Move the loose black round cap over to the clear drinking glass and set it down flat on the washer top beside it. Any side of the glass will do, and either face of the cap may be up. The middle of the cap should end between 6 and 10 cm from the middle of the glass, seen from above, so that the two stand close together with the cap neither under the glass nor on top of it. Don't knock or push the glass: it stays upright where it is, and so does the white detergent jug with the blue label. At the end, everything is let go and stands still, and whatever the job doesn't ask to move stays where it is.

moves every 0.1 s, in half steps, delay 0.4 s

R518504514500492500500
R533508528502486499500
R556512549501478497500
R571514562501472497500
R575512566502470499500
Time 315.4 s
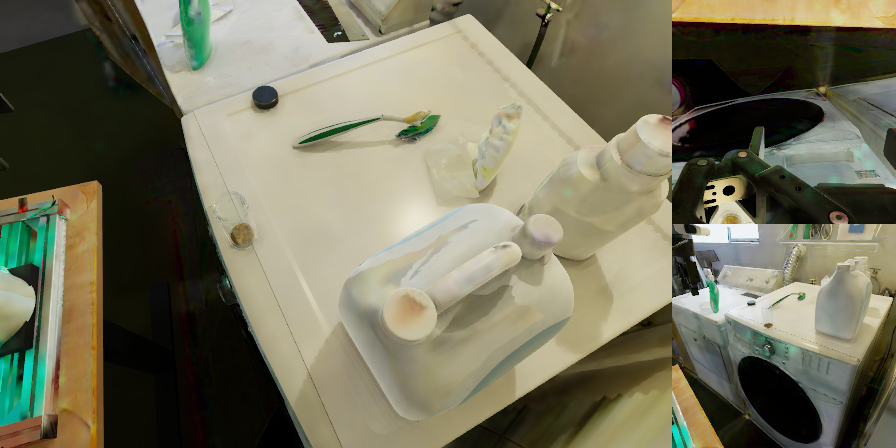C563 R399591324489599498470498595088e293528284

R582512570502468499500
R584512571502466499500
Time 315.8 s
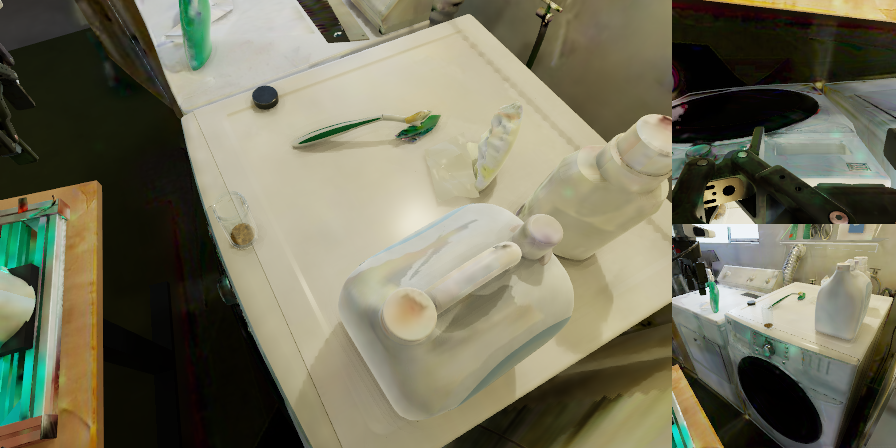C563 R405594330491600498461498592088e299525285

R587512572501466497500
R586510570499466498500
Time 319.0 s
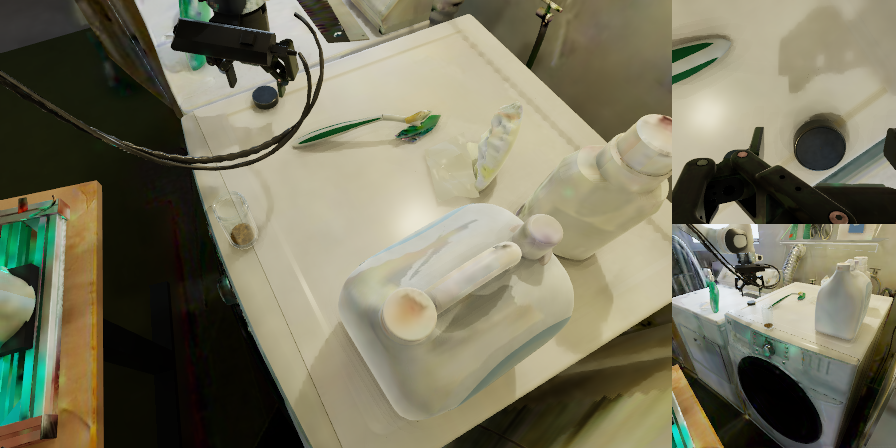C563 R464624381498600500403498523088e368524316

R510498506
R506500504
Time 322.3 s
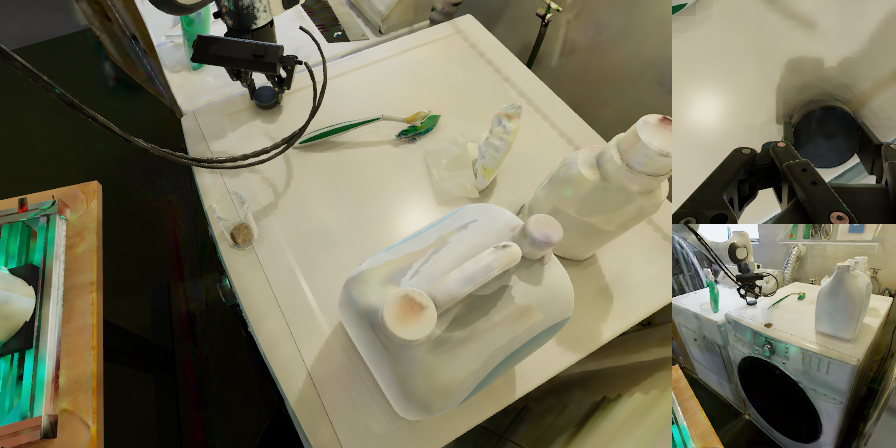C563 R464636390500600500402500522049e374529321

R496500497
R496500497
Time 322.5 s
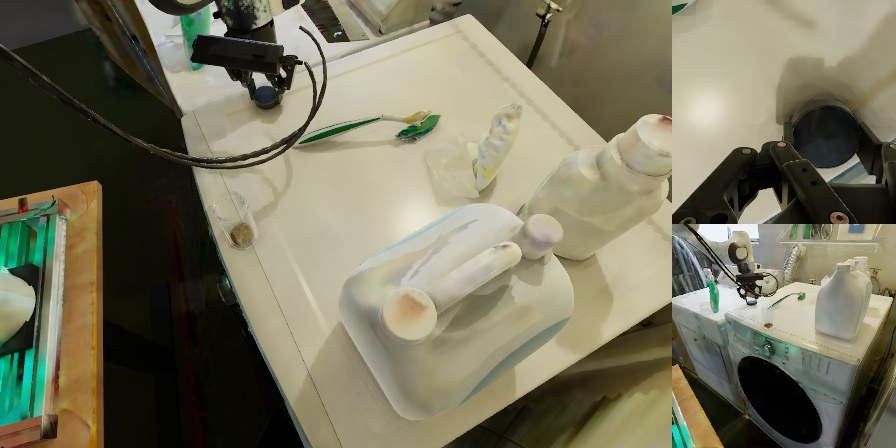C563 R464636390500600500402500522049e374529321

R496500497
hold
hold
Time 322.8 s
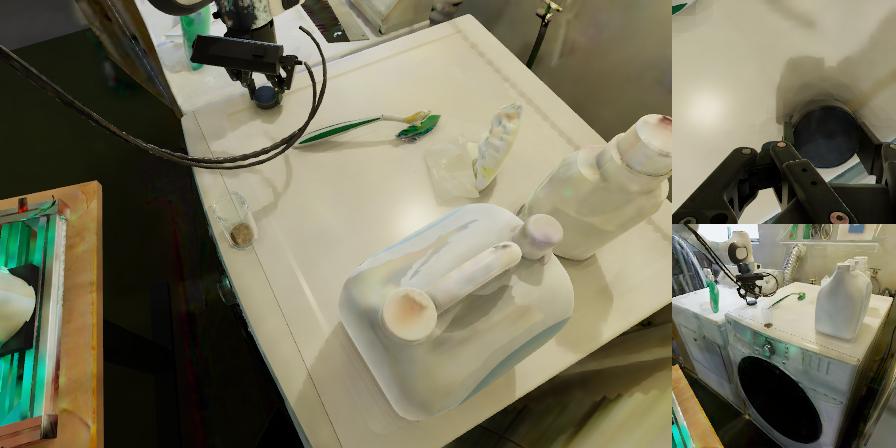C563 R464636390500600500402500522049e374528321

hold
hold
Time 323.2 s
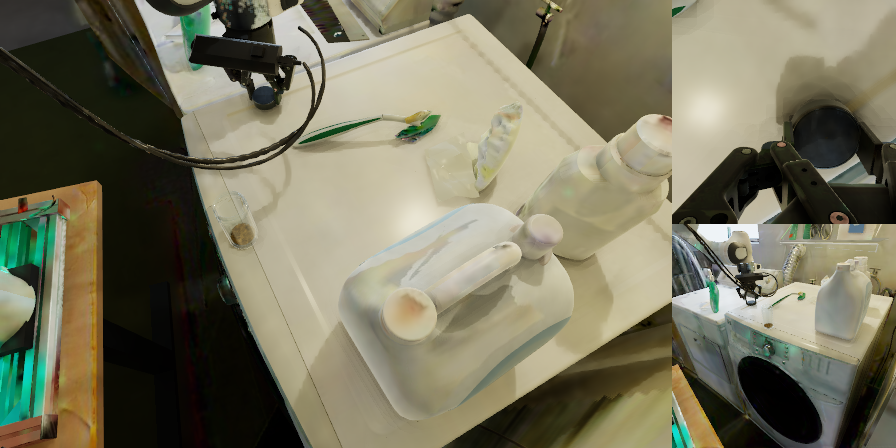C563 R464636390500600500402500522049e374528321

R497454495
R484430466
R467412436
R455428410
R447448397
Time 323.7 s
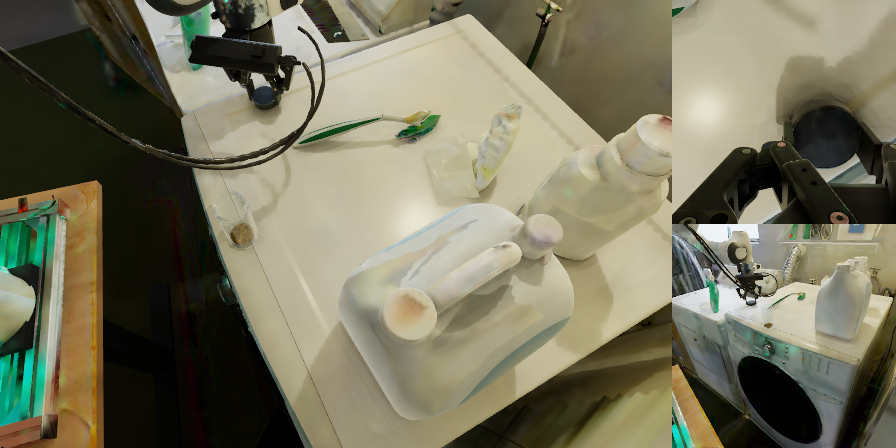C563 R464635389500600500402500522049e373528321

R444472396
R450486395503496505490
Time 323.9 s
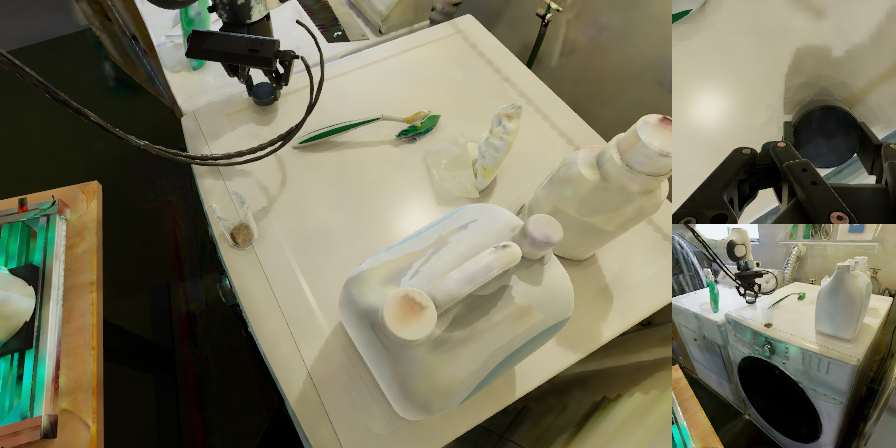C563 R464632388501600500402501522049e371527320

R460490397504496505490
R471490401505496502490
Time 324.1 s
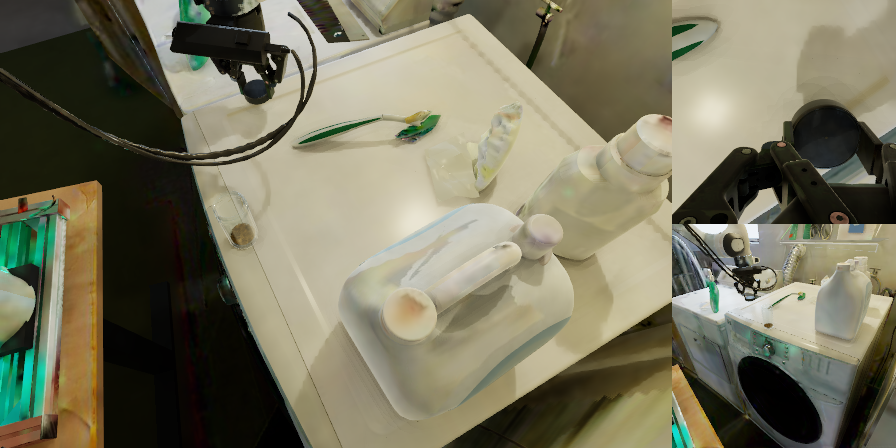C563 R461626383502600499403502523049e367523316

R495488405506498499490
R514488407506498499490
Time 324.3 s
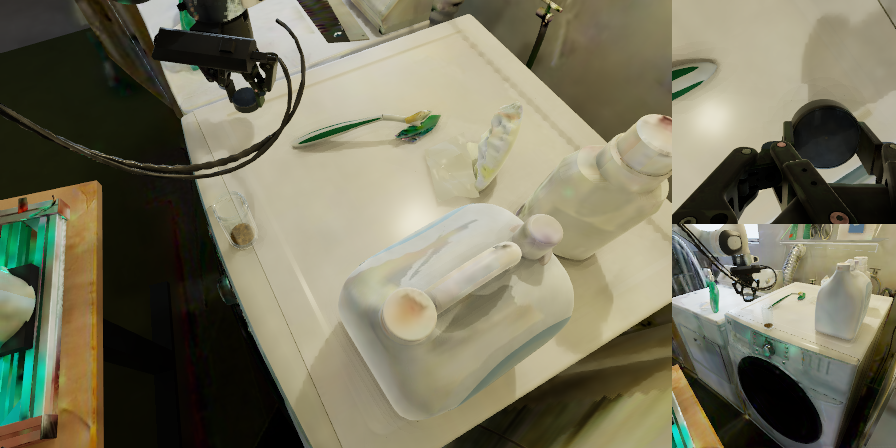C563 R458625375501600498403501523049e362521313

R527488412506498499490
R542490416507496501490
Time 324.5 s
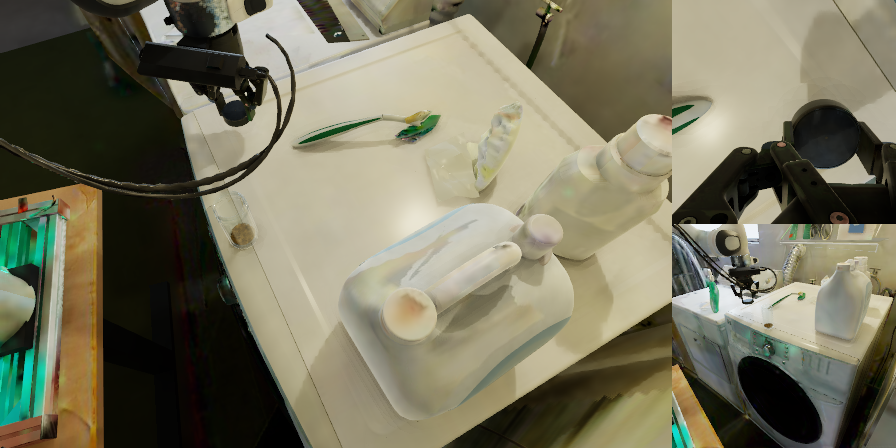C563 R455625367500600497403500523049e358519310

R551494421507496501490
R555496425507496501490
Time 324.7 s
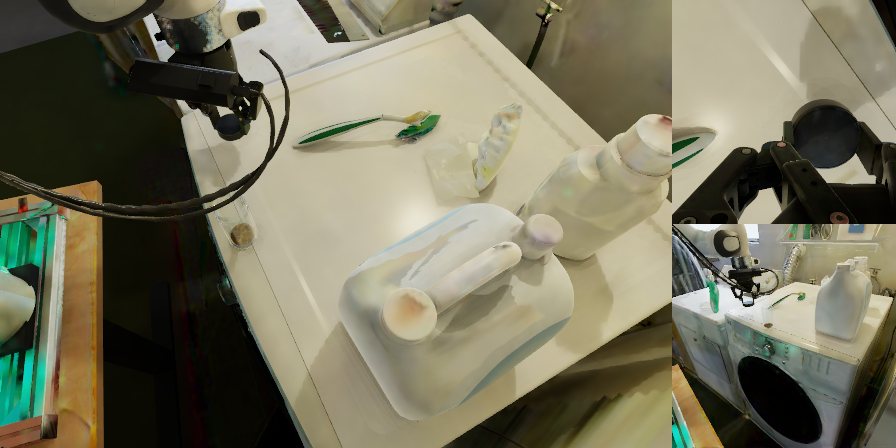C563 R454625360500600497403500523049e355518307

R543496451506496499490
R539512466506496499490
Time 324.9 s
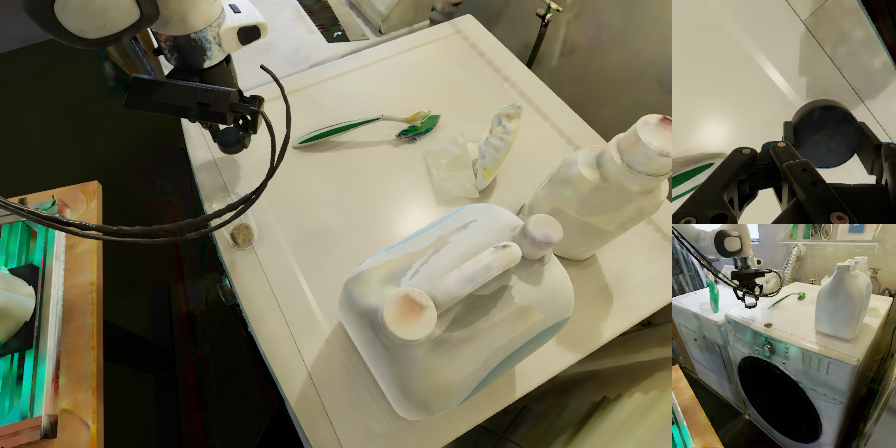C563 R456625353500600497403501523049e354517306

R536526478506496499490
R535536481505496502490
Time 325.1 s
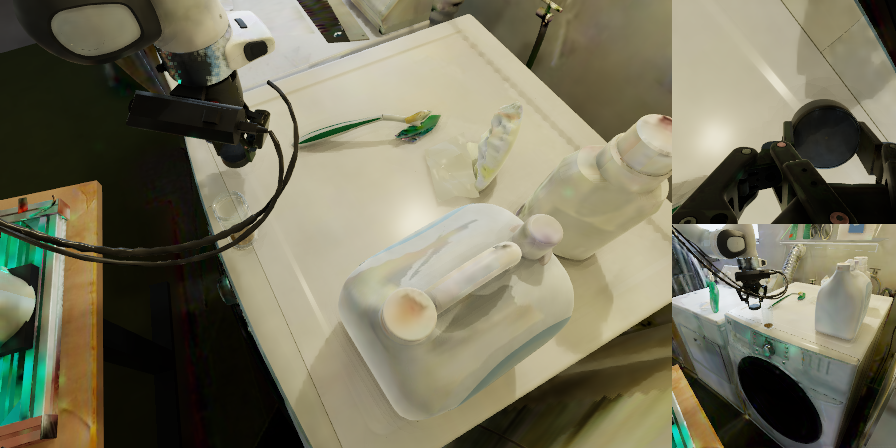C563 R459625346500600497403500523049e354517305

R534538482505496502490
R534532484505498502490
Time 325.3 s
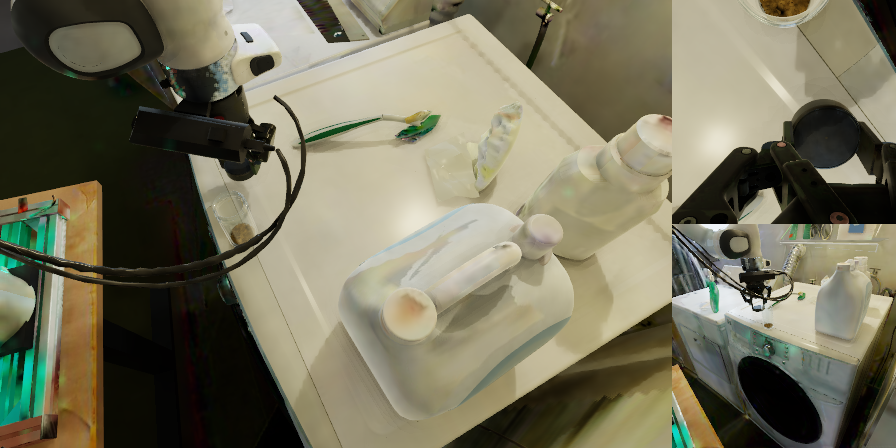C563 R461625341500600497403501523049e355517304

R529520491506498499490
R525514497506498499490
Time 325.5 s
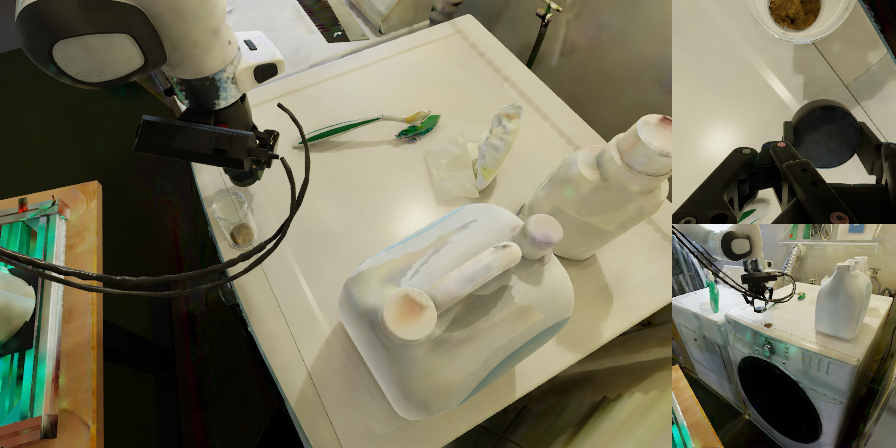C563 R462627339500600497403501523049e356517304

R521512501506496499490
R519514502504496500490
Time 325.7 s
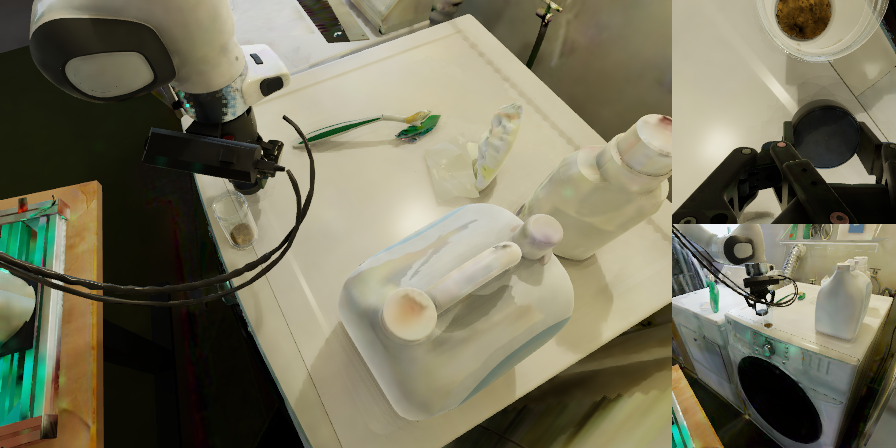C563 R463630337500600497403500523049e358518304

R519516502504496500490
R519518502
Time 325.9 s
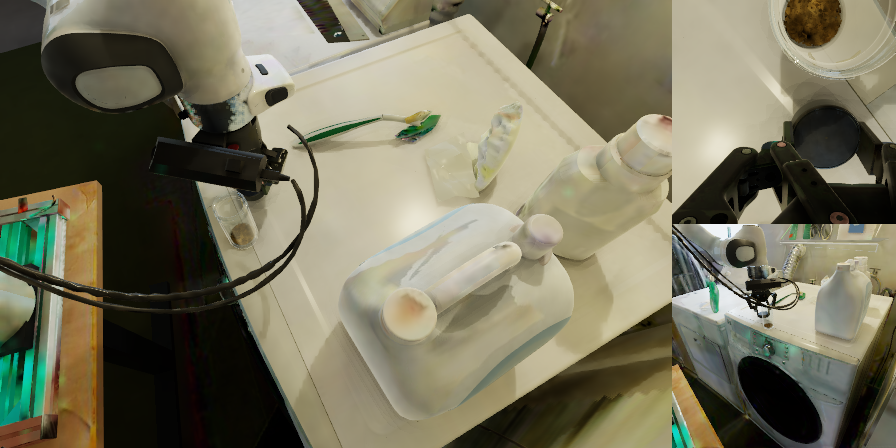C563 R464632336500600497403500523049e359518304

R519516502
R518512500
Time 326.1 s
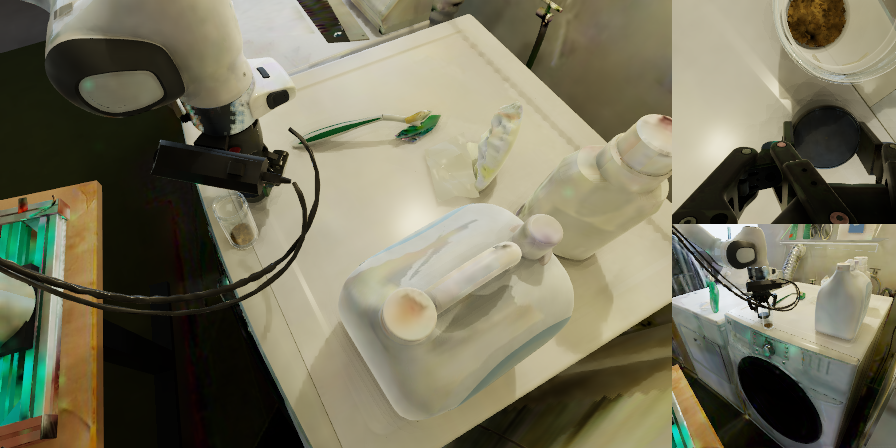C563 R465633336500600497403501523049e360519305

R518504500
R516502501
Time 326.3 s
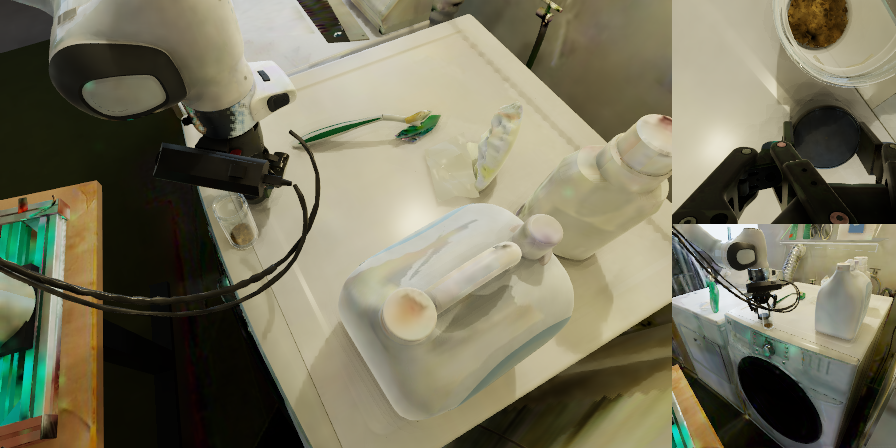C563 R465634336500600497403500523049e360519305

R516502501
R516502501
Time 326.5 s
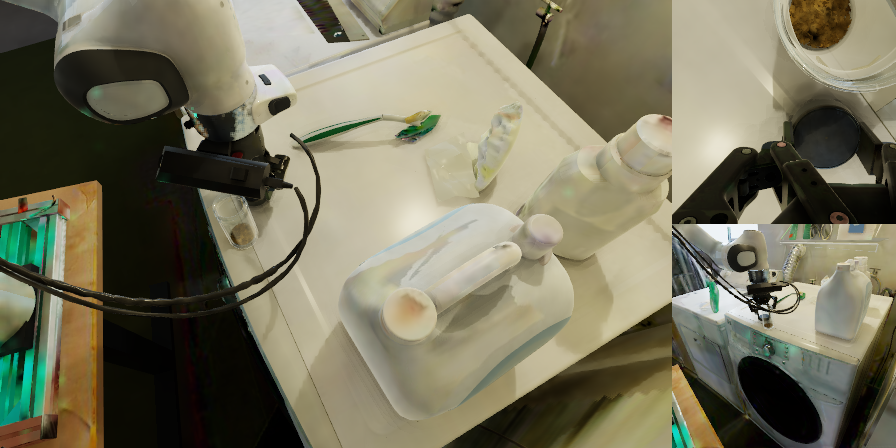C563 R465635336500600497403500523049e361519305

R516502501
R516502501
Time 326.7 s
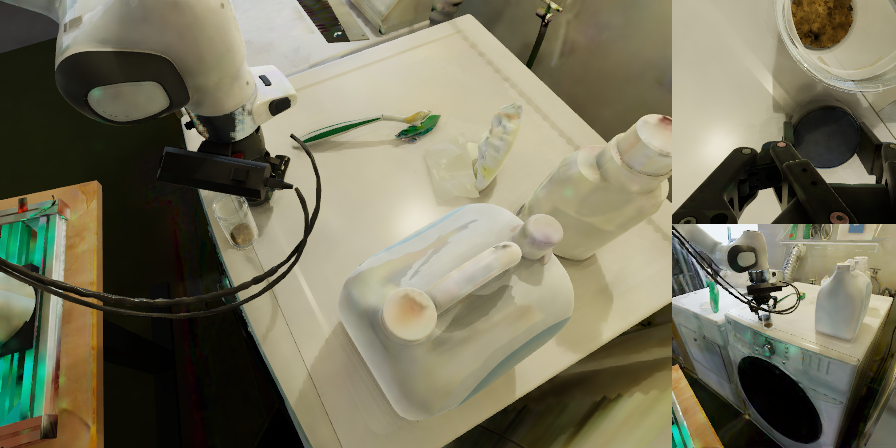C563 R465636336500600497403501522049e361519305

R513502500
R512502501
R508502503
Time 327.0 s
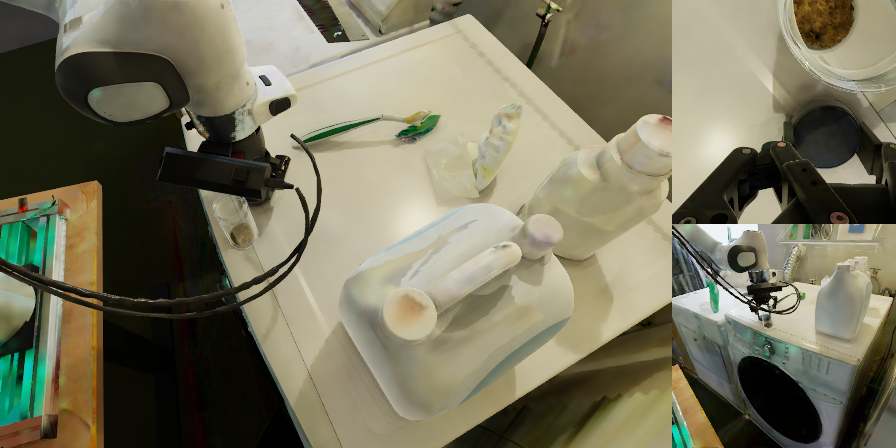C563 R465636336500600498402501522049e361519305

R505502502
hold
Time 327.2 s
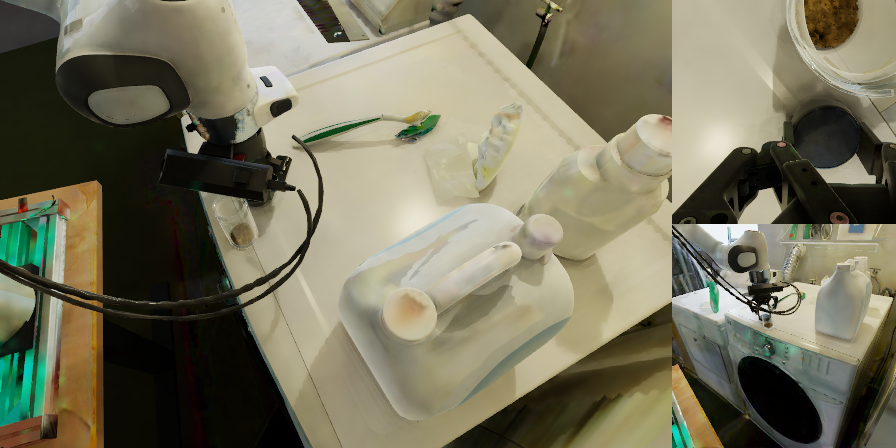C563 R466636336500600499402500521049e361519305

hold
R496502500
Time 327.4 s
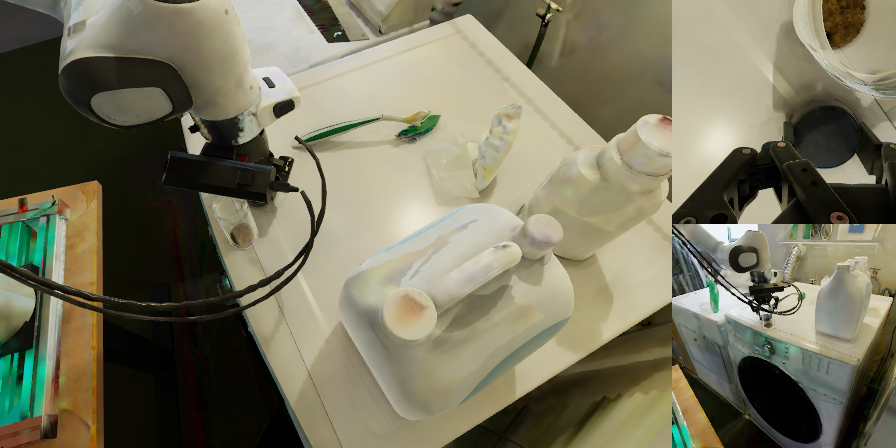C563 R467636336500600500402500521049e362519305

R496502500
R496502500
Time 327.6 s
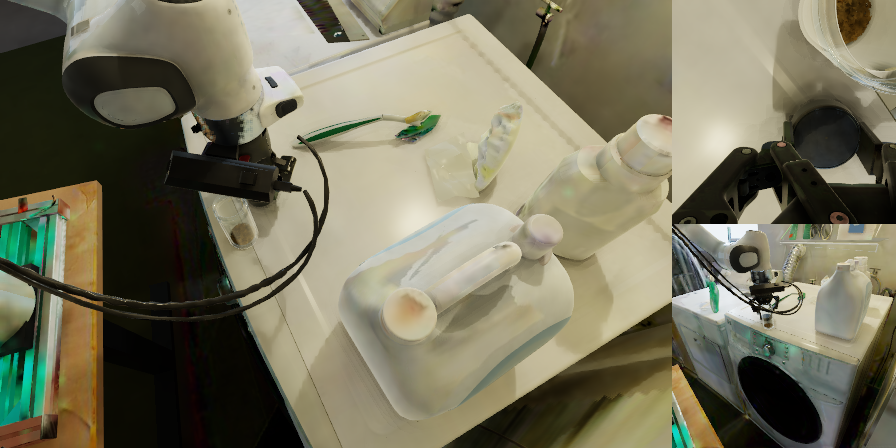C563 R467636336500600500402501521049e362520305

R496502500
R496502500
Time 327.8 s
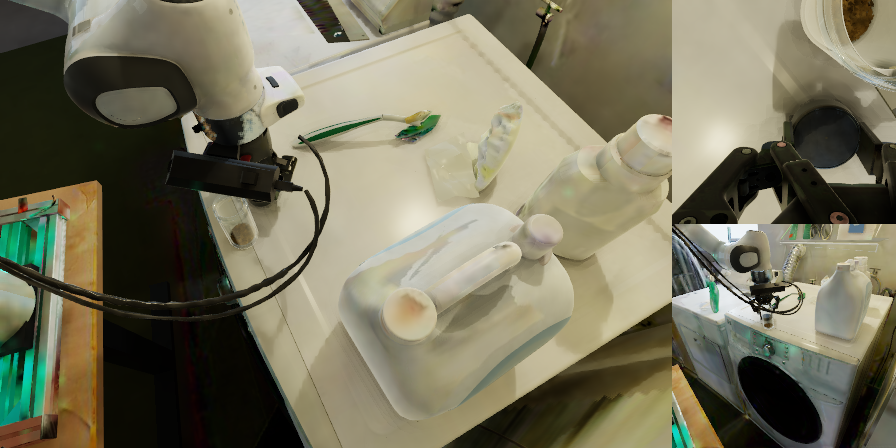C563 R467636336500600500402501521049e362520305

R496502500
R496502500
R496502500501502502519
R496502500501502502519
R496502500501502502519
R497498499500500500512
R497492499
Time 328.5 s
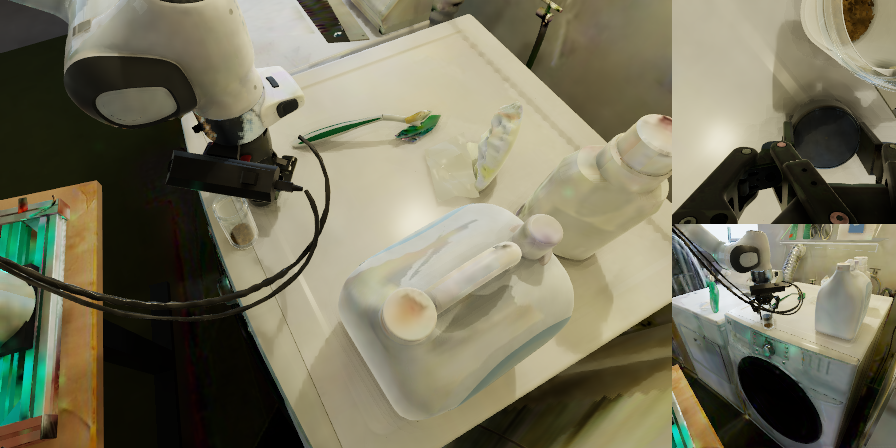C563 R467636336500600500402501521049e363520305

R500490500
R499490498
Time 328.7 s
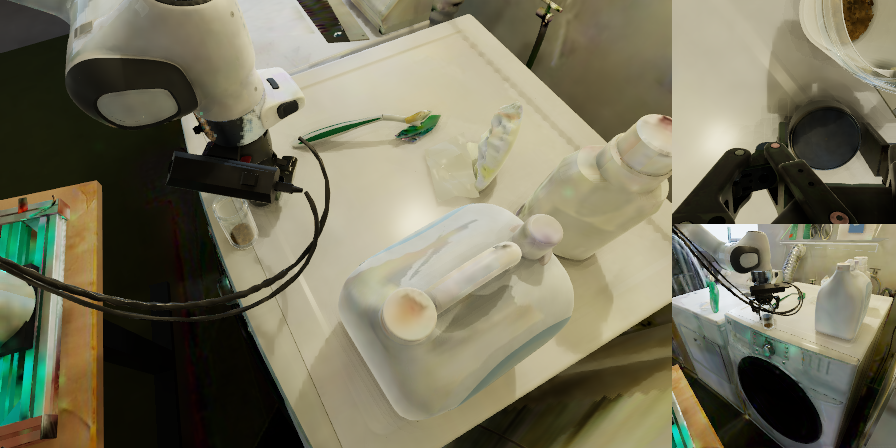C563 R467637336500600500402500522060e363520305

R499490498
R499490498
